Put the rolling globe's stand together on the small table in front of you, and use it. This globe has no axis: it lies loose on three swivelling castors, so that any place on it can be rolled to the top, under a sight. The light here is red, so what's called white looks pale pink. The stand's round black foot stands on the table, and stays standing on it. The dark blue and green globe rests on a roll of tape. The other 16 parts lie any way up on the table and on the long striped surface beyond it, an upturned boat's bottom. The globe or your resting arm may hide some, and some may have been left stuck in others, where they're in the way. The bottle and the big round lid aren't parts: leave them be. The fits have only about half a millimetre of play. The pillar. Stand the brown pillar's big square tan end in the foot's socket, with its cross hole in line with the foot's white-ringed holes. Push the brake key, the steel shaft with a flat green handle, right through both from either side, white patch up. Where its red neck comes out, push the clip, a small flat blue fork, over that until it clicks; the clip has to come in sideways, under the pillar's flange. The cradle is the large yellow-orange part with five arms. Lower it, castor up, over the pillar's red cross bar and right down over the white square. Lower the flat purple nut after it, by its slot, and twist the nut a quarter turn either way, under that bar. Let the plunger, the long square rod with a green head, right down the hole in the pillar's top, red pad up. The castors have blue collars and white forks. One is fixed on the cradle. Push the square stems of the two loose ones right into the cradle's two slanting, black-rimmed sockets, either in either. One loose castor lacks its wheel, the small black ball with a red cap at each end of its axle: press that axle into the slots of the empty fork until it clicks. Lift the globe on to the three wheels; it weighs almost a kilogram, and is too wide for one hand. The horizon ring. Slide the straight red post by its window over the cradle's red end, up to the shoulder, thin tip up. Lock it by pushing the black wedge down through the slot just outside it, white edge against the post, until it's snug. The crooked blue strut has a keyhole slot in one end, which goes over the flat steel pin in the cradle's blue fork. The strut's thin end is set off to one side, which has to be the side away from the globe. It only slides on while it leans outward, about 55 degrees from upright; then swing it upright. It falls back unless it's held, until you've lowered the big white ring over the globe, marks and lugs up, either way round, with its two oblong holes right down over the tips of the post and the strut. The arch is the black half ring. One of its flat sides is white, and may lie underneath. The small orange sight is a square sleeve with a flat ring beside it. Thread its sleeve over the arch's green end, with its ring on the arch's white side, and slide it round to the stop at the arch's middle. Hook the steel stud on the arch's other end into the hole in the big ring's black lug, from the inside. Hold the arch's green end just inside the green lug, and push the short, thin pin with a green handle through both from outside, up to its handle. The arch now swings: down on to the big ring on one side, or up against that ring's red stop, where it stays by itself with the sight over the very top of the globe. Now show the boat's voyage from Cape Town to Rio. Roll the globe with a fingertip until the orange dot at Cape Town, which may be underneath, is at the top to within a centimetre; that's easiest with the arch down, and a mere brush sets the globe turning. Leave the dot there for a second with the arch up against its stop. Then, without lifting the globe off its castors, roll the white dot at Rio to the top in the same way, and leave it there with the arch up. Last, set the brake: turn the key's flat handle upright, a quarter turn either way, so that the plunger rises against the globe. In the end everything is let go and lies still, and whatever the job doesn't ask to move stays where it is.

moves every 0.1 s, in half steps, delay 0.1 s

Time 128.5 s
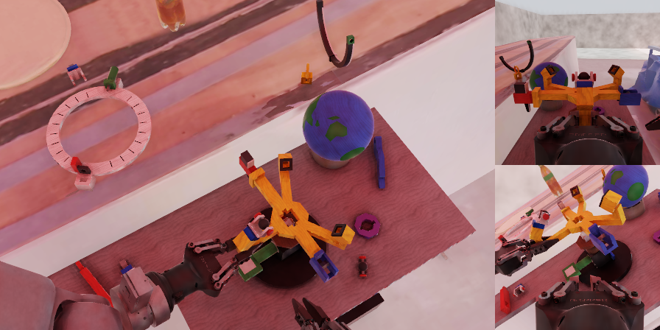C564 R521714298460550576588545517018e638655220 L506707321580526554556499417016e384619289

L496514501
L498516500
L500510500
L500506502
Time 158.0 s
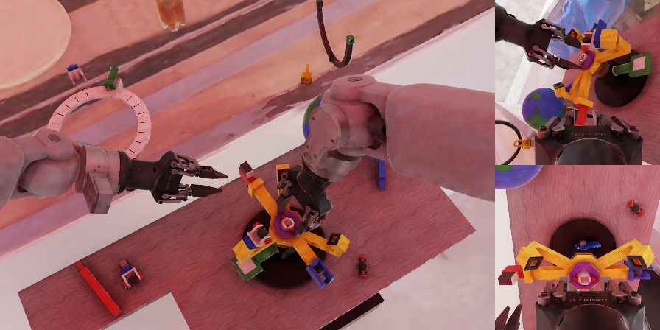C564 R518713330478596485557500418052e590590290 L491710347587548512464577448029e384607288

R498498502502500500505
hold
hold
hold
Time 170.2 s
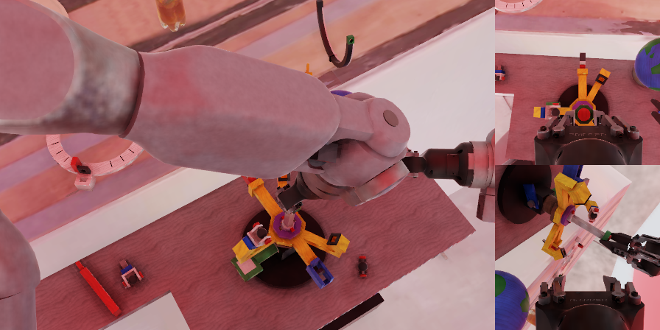C564 R538688348402515509483415450062e628630266 L517692331485597520582501557030e452570305

L498514500
L498514500
L498514500
L498514500
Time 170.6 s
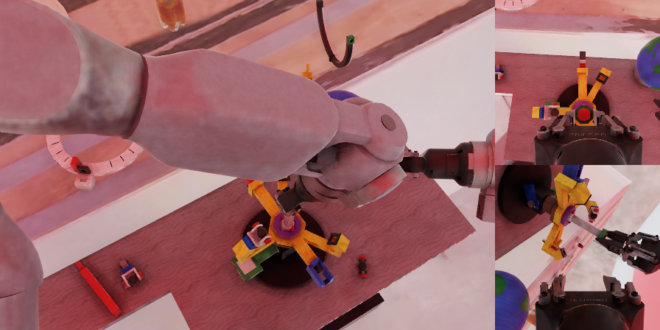C564 R538688348402515509483415450062e628630266 L517694331485597520582501557030e452571306

L498512500
L498512500
L498514500
L498512500
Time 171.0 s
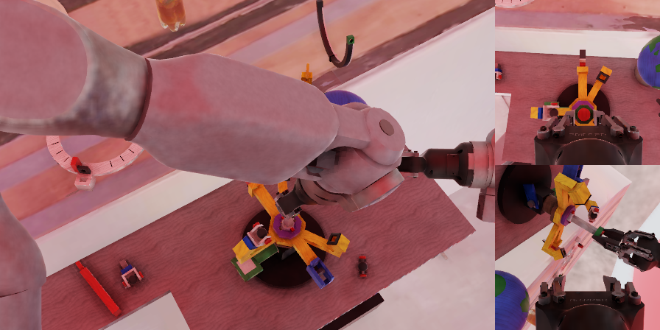C564 R538688348402515509483415450062e628630266 L517696331485597520582501557030e453573307

L498512500
L498514500
L498514500
L498514500
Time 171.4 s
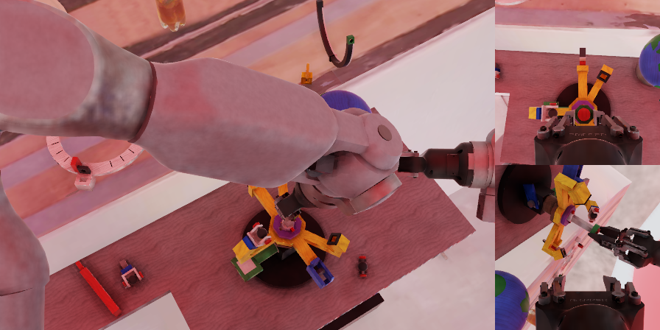C564 R538688348402515509483415450062e628630266 L517699331485597520582501557030e453574307

L498514500
L498512500
L498512500
L498514500
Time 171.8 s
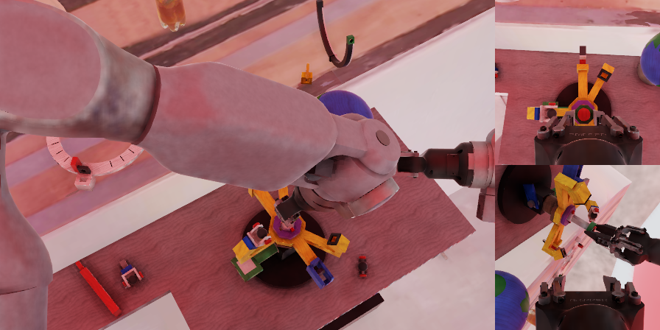C564 R538688348402515509483415450062e628630266 L517701331485597520582501557030e454575308

L498512500
L498512500
L498514500
L498514500
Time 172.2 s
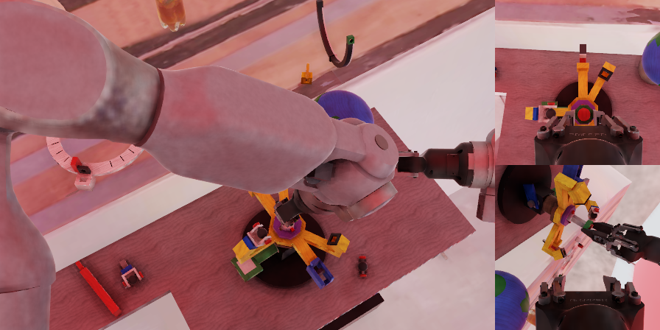C564 R538688348402515509483415450062e628630266 L517703331485597520582501557030e454577309

L498514500
L498514500
L498512500
L498514500
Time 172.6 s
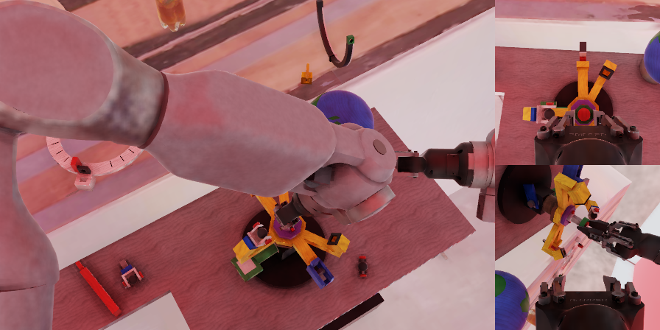C564 R538688348402515509483415450062e628630266 L517706331485597520582501557030e455578310

L498516500
L498512500e512502500
L498512500e512500500
L498514502
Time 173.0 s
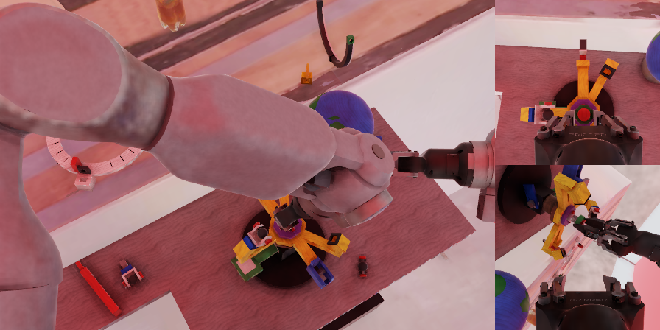C564 R538688348402515509483415450062e628630266 L517708331485597520582501557030e456579310

L498512500
L498512500
L498514500
L498514500
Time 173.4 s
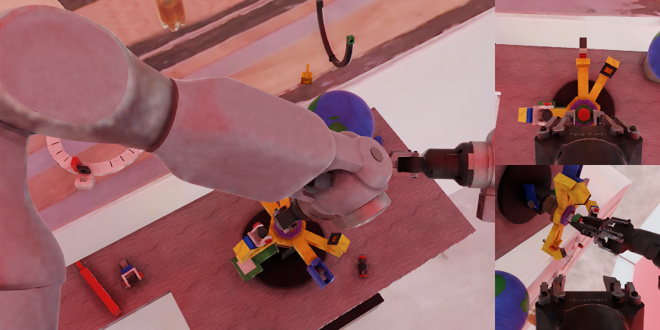C564 R538688348402515509483415450062e628630266 L517711331485597520582501557030e457580311

L498508500
L500500500
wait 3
L500500500500500500514
L500500500500500500514
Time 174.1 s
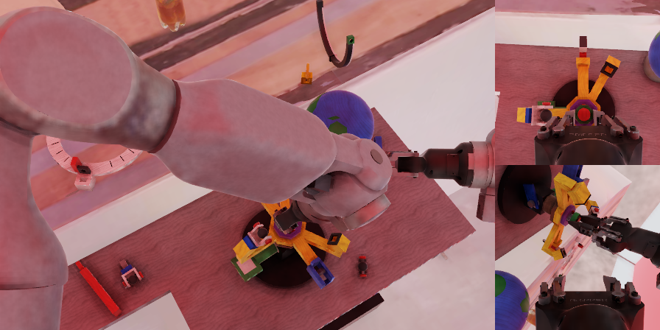C564 R538688348402515509483415450062e628630266 L518711331485597520582501557030e457581311

L500500500500500500513
hold
hold
hold
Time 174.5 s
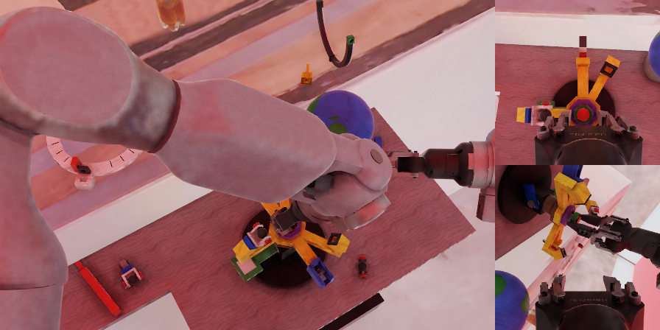C564 R538688348402515509483415450062e628630266 L518711331485597520582501557043e457580311

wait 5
L503476494
L506452491
L503444496
L489452502
L468470516502500500500
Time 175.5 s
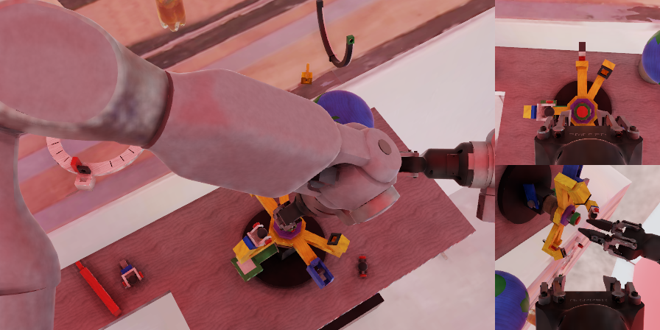C564 R538688348402515509483415450062e628630266 L518703330484597521582501557043e455576308

L454482528
L440494537502502502505
L439496541502502502505
L439496539502502502500
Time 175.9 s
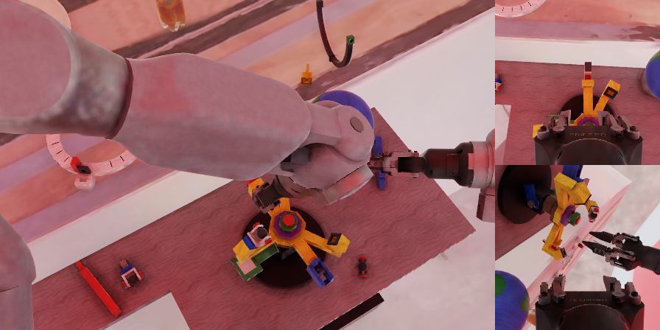C564 R538688348402515509483415450062e628630266 L510700336484596522582500557044e449573307

L439496539504502501500e471478484
L439496541e475474481
L437496541502500502500
L455496530
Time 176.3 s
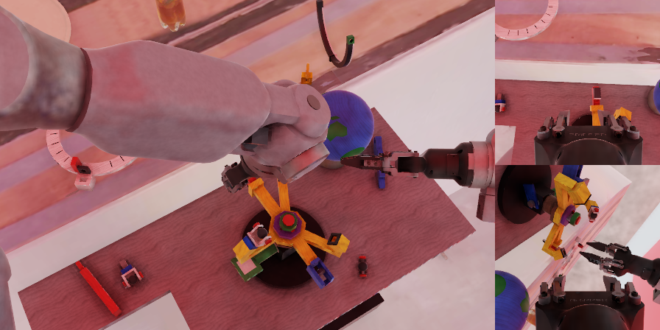C564 R538688348402515509483415450062e628630266 L497699345484596524583500555047e442569304

L457496532502500500500
L448494539504502501500e487480483
L436494547e490474480
L457494532
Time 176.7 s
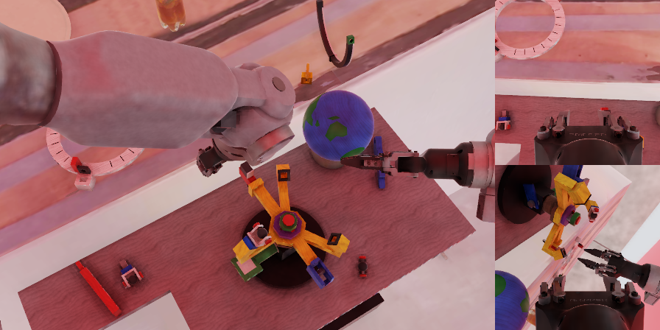C564 R538688348402515509483415450062e628630266 L487699352483595526584500555047e437567302

L457496532504498501500
L450496539
L438496545502500502500e499482485
L457496534e517478485
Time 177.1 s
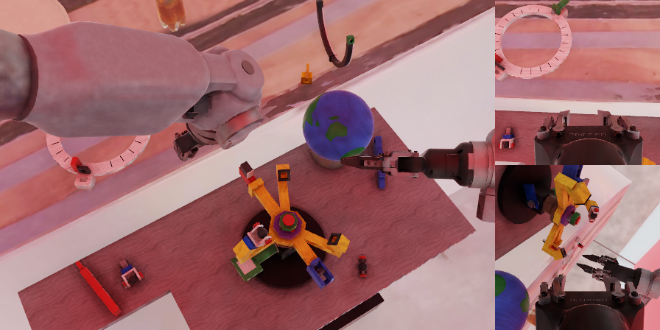C564 R538688348402515509483415450062e628630266 L477698359482595527584500555047e435565300

L456496536504500503500
L447500541504502501500
L436500547e500492492
L455500530e518486491
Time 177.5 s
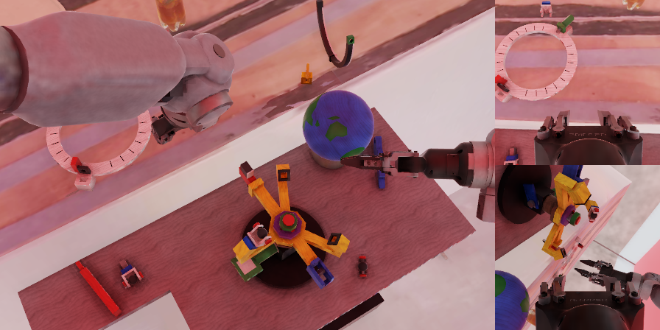C564 R538688348402515509483415450062e628630266 L468698367482594529584500554047e435563298

L457498534504500503500
L450502539
L436504547504500501500
L455502534e516496499
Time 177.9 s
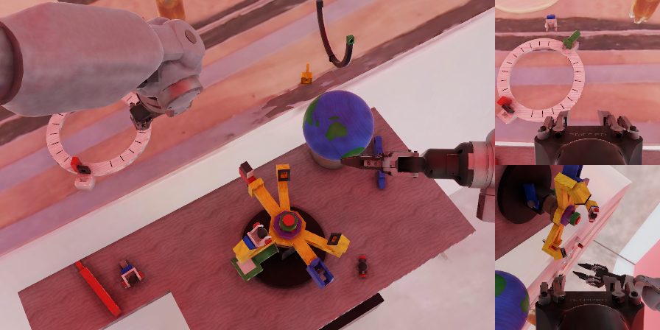C564 R538688348402515509483415450062e628630266 L460699373481593530585500553047e436562298

L457506530e530494502
L450504539504502503500
L432506548
L455506530
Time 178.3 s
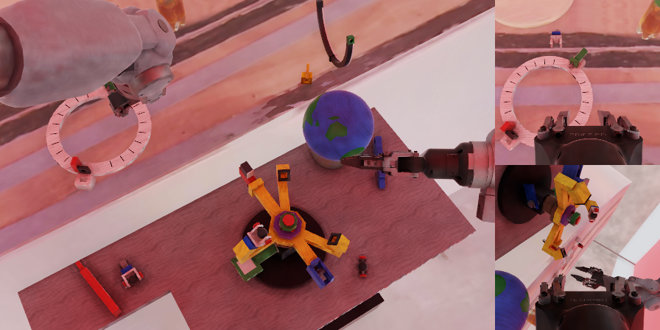C564 R538688348402515509483415450062e628630266 L448700381481592533585499553047e438563299

L457504534504498501500e521506508
L452506539e528508512
L434508544504500503500
L453504534
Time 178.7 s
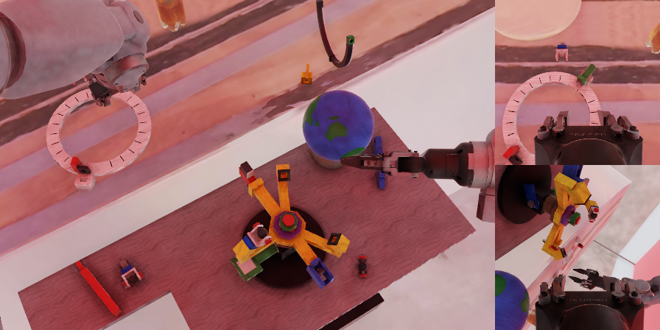C564 R538688348402515509483415450062e628630266 L439701389480592534585498553047e440565301

L455504532502500502500e512514512
L450506539e519520516
L436506547504500503500
L454502536
